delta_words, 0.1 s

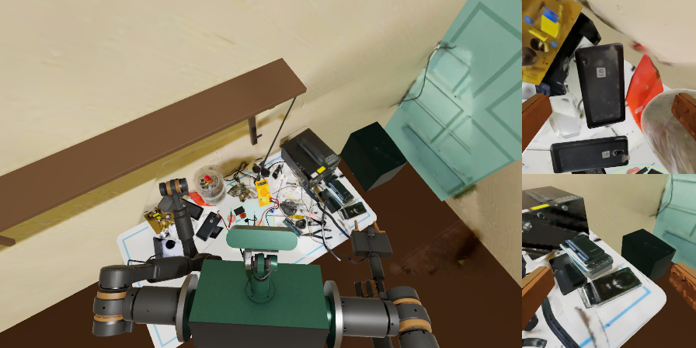R 439 1191 320, 6 35 93, 100 0 -6, 72. L -386 1234 444, -8 98 20, 49 -14 86, 72. Camera 1367, -1 91 42, 100 1 0

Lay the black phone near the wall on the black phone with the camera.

R tipaway 0 close 1 L right 11 down 44 near 1 tipnear 8 ccw 5 tipright 3
